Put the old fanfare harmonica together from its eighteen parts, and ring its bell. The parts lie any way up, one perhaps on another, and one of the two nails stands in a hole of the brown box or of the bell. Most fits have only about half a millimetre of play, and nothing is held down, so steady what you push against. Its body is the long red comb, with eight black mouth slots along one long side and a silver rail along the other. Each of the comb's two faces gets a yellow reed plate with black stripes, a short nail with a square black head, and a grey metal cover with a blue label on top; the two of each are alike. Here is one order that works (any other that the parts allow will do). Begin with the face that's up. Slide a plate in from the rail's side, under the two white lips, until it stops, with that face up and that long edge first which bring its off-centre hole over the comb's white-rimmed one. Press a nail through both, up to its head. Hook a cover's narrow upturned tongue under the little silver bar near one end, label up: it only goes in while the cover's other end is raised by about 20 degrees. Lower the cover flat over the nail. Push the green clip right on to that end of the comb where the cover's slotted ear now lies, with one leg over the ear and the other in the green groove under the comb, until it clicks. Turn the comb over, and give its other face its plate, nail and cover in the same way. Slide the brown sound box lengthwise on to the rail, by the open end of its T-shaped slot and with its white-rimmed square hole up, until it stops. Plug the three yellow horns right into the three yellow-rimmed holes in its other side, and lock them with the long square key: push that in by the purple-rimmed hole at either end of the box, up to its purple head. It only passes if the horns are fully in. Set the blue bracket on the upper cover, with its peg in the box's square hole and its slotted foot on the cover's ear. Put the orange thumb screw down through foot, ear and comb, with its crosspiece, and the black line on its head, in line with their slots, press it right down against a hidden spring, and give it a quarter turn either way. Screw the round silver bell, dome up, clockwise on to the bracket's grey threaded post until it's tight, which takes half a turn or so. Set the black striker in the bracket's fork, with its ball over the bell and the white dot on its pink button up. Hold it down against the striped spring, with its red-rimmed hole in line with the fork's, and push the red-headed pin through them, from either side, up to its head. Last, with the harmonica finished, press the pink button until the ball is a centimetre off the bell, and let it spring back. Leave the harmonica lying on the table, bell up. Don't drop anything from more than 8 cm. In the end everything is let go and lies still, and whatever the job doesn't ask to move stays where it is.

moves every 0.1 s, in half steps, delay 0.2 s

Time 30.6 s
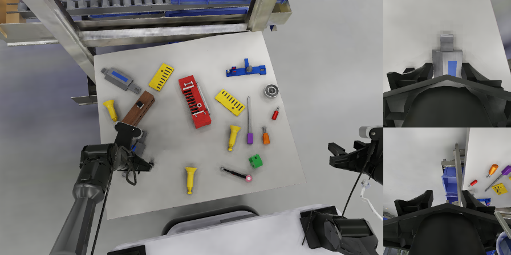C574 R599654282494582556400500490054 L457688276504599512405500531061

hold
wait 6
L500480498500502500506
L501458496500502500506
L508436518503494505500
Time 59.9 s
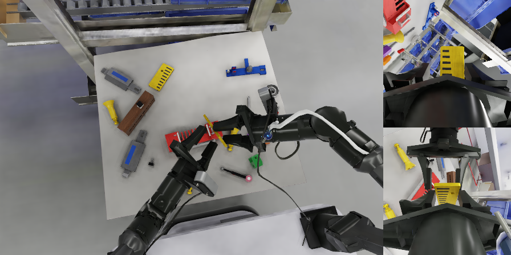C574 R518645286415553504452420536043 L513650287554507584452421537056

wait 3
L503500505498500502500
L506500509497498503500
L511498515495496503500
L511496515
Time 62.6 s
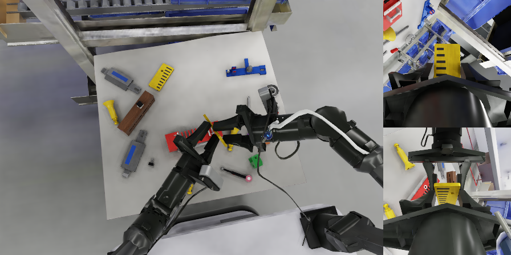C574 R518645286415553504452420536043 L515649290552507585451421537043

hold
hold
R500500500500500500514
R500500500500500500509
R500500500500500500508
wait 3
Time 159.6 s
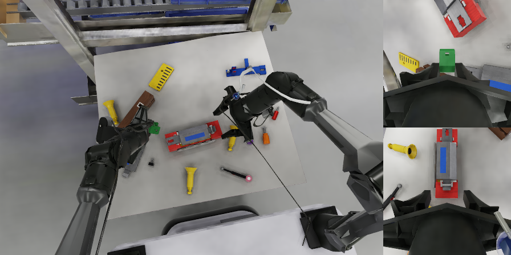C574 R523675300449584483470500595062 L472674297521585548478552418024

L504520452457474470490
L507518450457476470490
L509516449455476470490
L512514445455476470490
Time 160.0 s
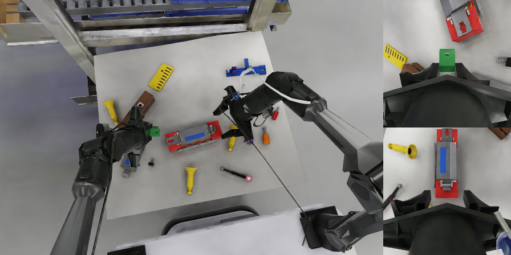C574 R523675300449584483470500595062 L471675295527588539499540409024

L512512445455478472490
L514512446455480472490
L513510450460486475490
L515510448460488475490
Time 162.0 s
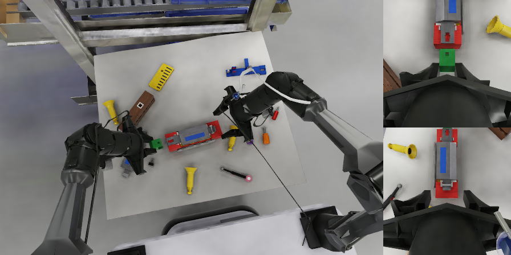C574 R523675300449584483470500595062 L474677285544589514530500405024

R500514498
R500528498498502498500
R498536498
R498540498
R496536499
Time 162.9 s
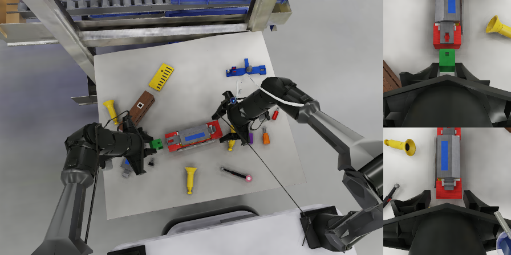C574 R522681299449584482470503595062 L474677285544589514530500405024

R498524500
R496522501
R496520501
R498514502
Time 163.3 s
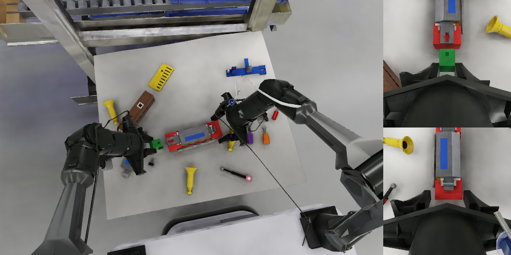C574 R521684299449584482470503595062 L474677285544589514530500405024

R500510502
R502508502
R502508502
R502506502
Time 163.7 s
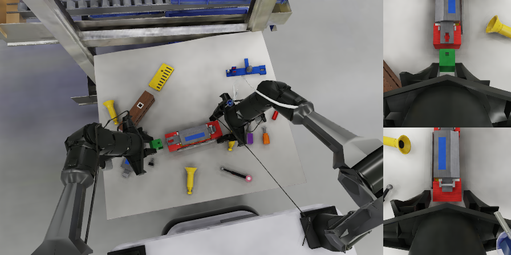C574 R521685299449584482471503596062 L474677285544589514530500405024

R502506502
R502506500
R502504500
hold
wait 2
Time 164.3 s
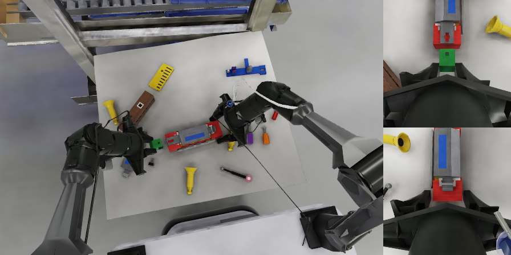C574 R521686299449584483470502596062 L474677285544589514530500405024

hold
hold
R500500500500500502460
R500500498500500502460
R500500500500500500460
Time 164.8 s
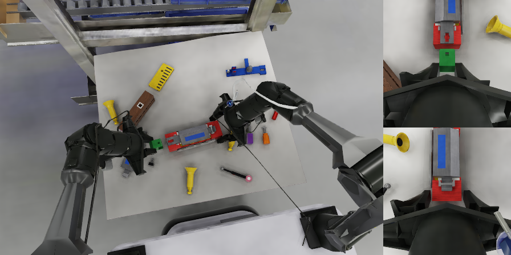C574 R521686299449584483470501595050 L474677285544589514530500405024

R500500498500500500460
R500500498500500500460
hold
hold
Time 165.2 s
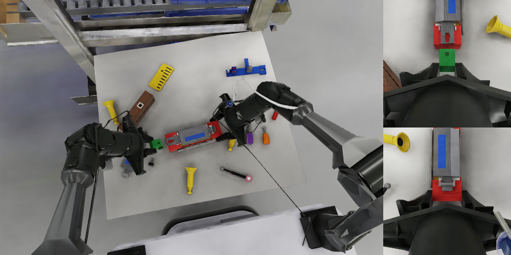C574 R521686299449584483470501595050 L474677285544589514530500405024

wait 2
L504508501
L506514499498500502490
L508520500
L508522502
L509526504
L509522504
L513516507
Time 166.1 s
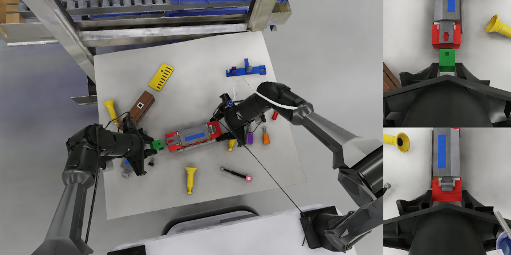C574 R521686299449584483470501595050 L474678284544589514531500405024

L515510507
L513510507
L509508508
L505508507
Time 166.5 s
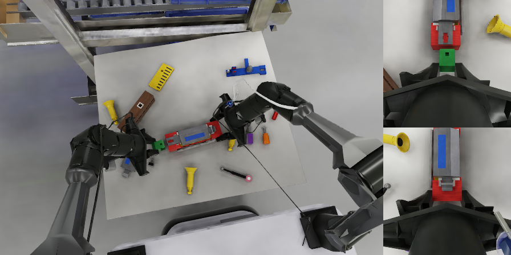C574 R521686299449584483470501595050 L476679284544589513530499405024

L505506507
L505506507
L505506507
L503506507
L501502504
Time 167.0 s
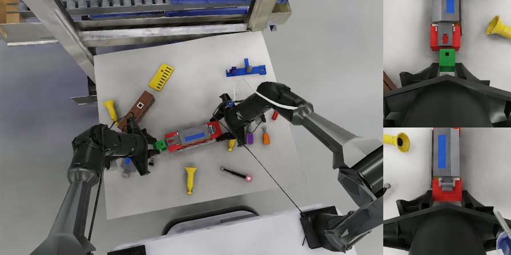C574 R521686299449584483470501595050 L476680285544589513530499405024

hold
hold
hold
L502494509504500499490
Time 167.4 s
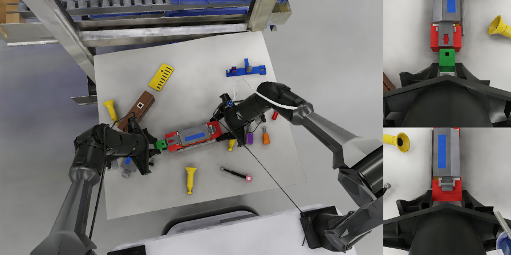C574 R521686299449584483470501595050 L477681285543589513530499405024

L507488514506498499490
L510490512
L509494508
L508500502500500500490
L511504498498502500490
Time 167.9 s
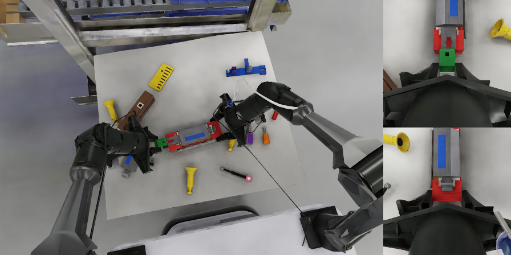C574 R521686299449584483470501596050 L477680286543589515531500405024

L511504498
L511504498
L509504498
L509504498
L509504498
L509504498
L509504498
L509502498
L507502497
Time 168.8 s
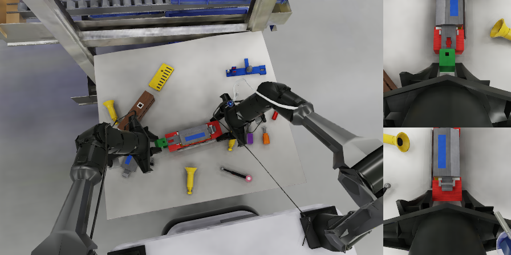C574 R521686299449584483470501596050 L477680286543589514531500405024

L507500497
L505500497
L505500497
L505500497
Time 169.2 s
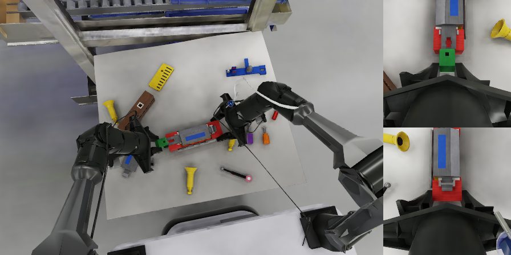C574 R521686299449584483470501596050 L478680287543589514531500405024

L505500497
L505500497
L505500497
L503500497
L503500497
L505500497
L509500488497502497490
L510498480495502497490
L507502487496502499490
L501506494
L502504492
L504502493
L502496492
L502492492498502500490
L504494489
L508498483
L505500485
L505502487
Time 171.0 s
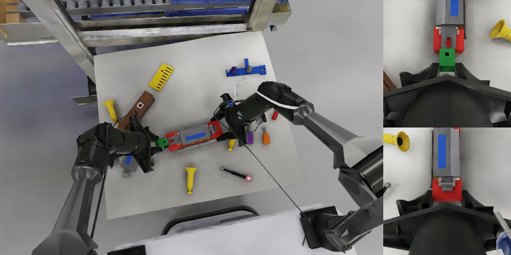C574 R521686299449584483471501596050 L478680287543589514532500405024

L504502491
L503500497
L502500498498500498490
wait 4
L500500490
L497500483497502497490
L497500483
L496502483
L494502482
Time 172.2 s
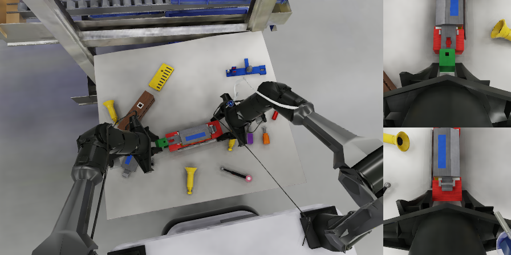C574 R521686299449584483471501596050 L478680286543589515531501405024

L497502487
R502500502 L497502497
R503500505 L496500501
R503500505 L496500501500498502490
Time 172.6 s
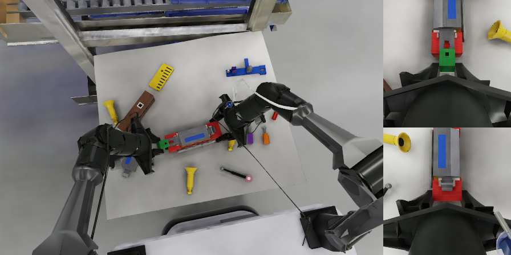C574 R521686299449584483470501595050 L479681285544589513530499405024

R503498505 L495500503
R503498505 L495500503
R503500505 L495500503
R503500505 L494500501
R502500502 L494500501
L494500501
L494500501
L496500501
L496500501
L496500501
L496500501
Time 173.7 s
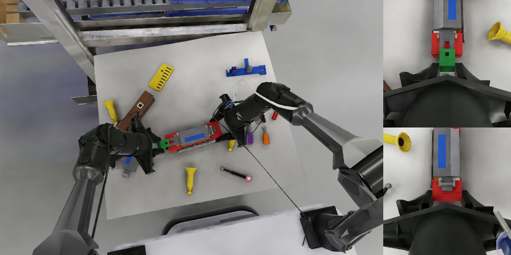C574 R521686299449584483470501595050 L479681286544589513531499405024

L496500501
L496500501
L496500501
L496500501
hold
L497498503503500503490
L497498503505502505490
L503498507503500503490
L509498508
L514500509
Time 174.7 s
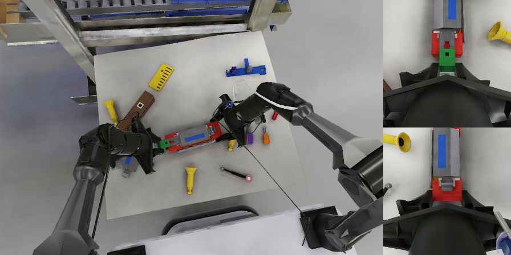C574 R521686299449584483470501595050 L479681286543589513531499405024

L518500510
L525500509500500498490
L523500507
L517500506
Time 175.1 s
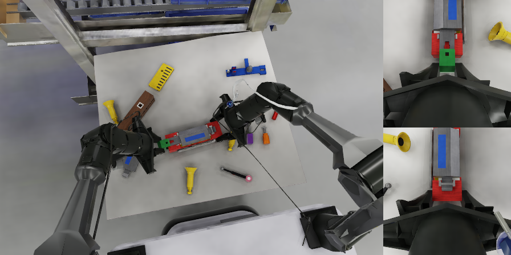C574 R521686299449584483470501595050 L480681286542590514531500405024

L511500504
L509500504
L509500504
L509500504
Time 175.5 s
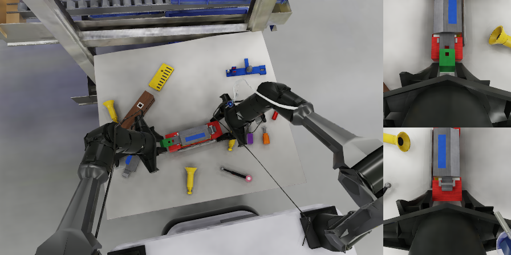C574 R521686299449584483470501595050 L481681287543589513531499405024

L507500504
L507500504
L507500504
L505500503
L506500501
L506500501
L506500501
L506500501
L506500501
L506500499
L506500501
L506500499
L506500499
L510500502
L516500503
L516500503
L514500501
L512500501
L512500501
L512500501
